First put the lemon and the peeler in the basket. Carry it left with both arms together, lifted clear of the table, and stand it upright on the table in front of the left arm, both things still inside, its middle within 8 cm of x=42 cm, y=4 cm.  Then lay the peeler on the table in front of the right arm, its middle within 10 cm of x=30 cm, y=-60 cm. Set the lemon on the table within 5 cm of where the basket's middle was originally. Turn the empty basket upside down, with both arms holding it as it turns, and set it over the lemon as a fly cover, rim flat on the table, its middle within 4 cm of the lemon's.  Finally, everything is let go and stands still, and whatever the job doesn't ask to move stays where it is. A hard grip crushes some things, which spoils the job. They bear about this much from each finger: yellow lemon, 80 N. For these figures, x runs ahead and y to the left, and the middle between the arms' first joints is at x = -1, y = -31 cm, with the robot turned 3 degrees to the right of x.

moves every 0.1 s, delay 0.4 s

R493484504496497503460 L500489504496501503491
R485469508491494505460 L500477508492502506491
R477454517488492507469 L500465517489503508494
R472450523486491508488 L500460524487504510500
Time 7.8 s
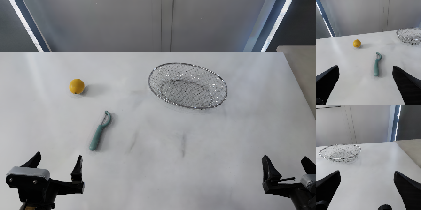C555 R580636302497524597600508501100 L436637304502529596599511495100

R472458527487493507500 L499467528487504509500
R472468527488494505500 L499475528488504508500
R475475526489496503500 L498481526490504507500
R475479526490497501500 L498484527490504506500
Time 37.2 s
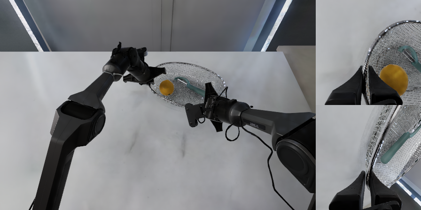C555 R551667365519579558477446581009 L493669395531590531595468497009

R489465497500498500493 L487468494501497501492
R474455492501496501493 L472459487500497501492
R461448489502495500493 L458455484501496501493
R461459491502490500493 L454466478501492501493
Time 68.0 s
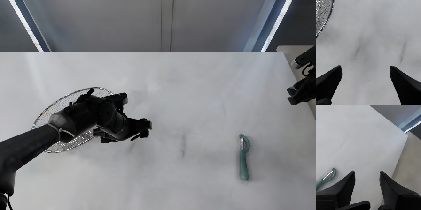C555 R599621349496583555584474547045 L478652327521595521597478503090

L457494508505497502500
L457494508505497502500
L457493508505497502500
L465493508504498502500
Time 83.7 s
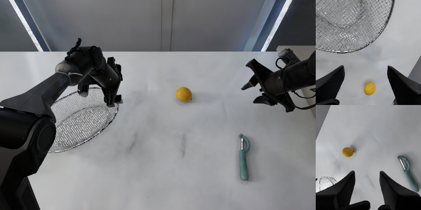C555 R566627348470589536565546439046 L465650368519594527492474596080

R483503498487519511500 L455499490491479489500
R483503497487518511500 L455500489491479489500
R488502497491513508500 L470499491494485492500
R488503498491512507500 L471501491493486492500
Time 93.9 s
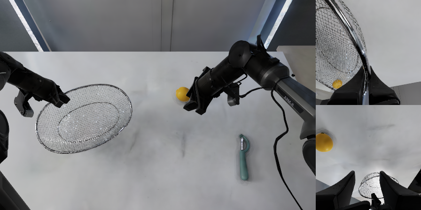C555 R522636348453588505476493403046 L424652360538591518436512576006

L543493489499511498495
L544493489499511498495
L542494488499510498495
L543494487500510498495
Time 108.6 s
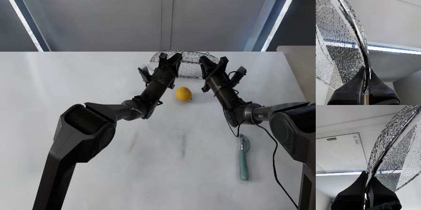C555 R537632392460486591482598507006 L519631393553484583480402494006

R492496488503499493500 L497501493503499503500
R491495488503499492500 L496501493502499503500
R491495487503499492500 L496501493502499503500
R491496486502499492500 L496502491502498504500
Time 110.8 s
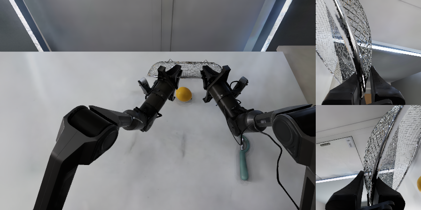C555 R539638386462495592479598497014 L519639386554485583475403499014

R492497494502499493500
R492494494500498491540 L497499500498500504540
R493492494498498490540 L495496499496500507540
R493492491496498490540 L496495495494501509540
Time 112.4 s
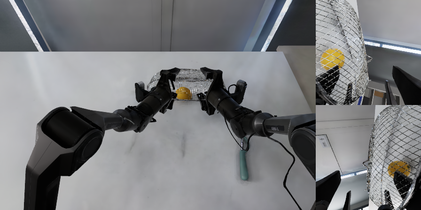C555 R537647377463528588501595470099 L516649377555524580505403526099

R493521496495498491500 L507515498495502508500
R494519497495497492500 L507514499496502508500
R493516499497497493500 L506513500496502507500
R492512501498497494500 L505511502497502506500
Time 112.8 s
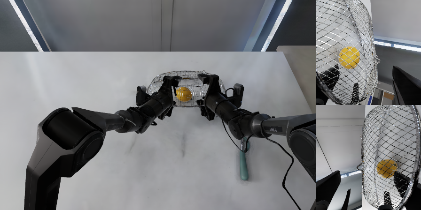C555 R536653375464538585507592462099 L517656374553537576516407534099

R492510502499497494500 L505510503497501505500
R493507503499497494500 L505507503498501504500
R493506503500497495500 L506505503498502503500
R493501503501497496500 L505500503
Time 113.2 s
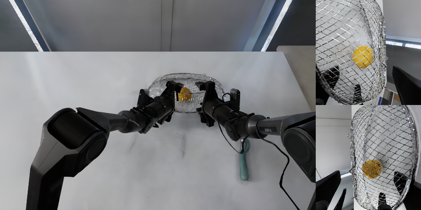C555 R536661372467548581513588453099 L518664372551548572526412540099

R493497504503497497500 L504496504
R499494490503496498500 L495496491
R505495476504496498500 L486497479
R509495465504497498500 L479497469
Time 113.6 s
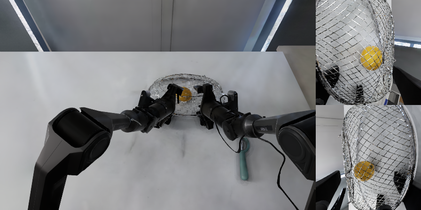C555 R536666372469553579516584449099 L518668372549554569530416544099

R506493472504496498500 L484497476
R503491480504496498500 L489494484
R501489485504497498500 L491492489
R500484488504497498500 L493487491
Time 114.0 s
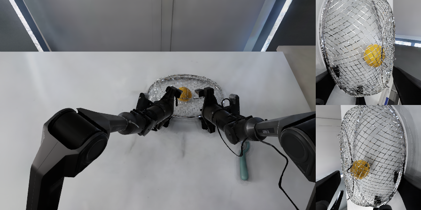C555 R538667367469554578516584448099 L515668367549554568531416544099

R499480491505497498500 L495482493
R500460490504497499500 L495460493
R501443487503497498500 L494440492
R500454490503497498500 L496450495
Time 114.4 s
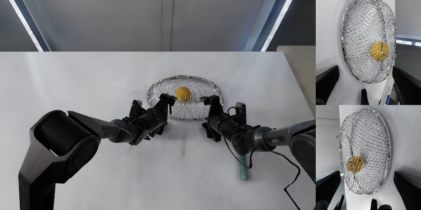C555 R541666360469555578517584448099 L510668360549555567532416545099

R498475494502496497500 L499470498
R497491499502496497500 L500489501
R496494500502497498500 L501494501
R497493502503497498500 L502493502
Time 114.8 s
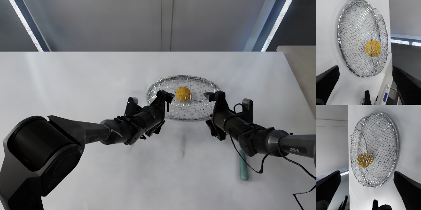C555 R542654356469553579516585449099 L508657357549554568531416544099

R497492503504497498500 L502492502
R497492503504497498500 L502492502
R497492502504497498500 L502492502
R497492503504497498500 L502492503
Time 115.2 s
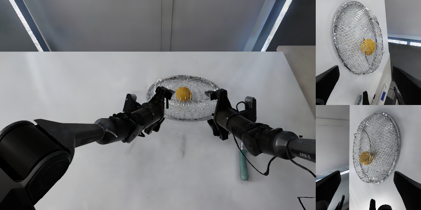C555 R542652355469554578517584448099 L508654357549554568531416545099

R497492503504497498500 L502492503
R497492503504497498500 L502492503
R497492503504497498500 L502492502
R497492503504497498500 L502492502
R497492503504498499500 L502492502
R498493503503499499500 L502493502
R499494502 L501493502
R499496502 L501493502
R499497501 L502493502
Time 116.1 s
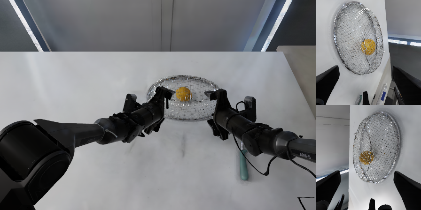C555 R542652355468554578518584449099 L508654357549554568531416545099

R499498501 L502494502
R499498501 L502494502
R499498501 L501494503
R499498501 L501494502
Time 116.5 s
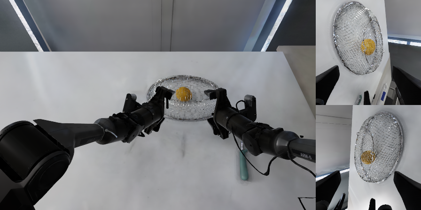C555 R541651355468553579520585451099 L508653357549554568531416545099

R499498501 L502494502
R499498501 L502494502
R499498501 L502494502
R498498501 L502494502
R498499500 L501494502
L501494503
L501494503
L502494502
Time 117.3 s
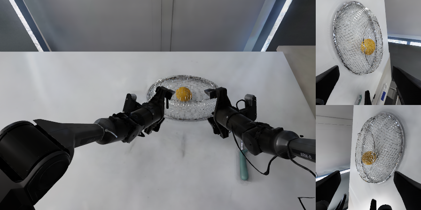C555 R542650355468552579519585451099 L508653357549554568531416544099

done
